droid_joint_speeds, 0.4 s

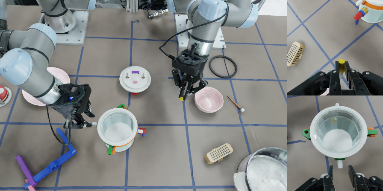R joints 89 -70 104 -129 -66 -81, 588 -136 127, 7 41 -91, 98 -17 -1, 34. L joints -92 -91 -131 -21 84 37, 500 198 157, 43 -12 -89, -59 -78 -19, 14. Camera 876 14 801, -50 5 -86, 1 100 5

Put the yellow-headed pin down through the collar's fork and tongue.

[0.00, 0.00, 0.00, 0.00, 0.00, 0.00, 0.62, -0.05, 0.03, -0.05, 0.15, -0.03, -0.08, 1.00]
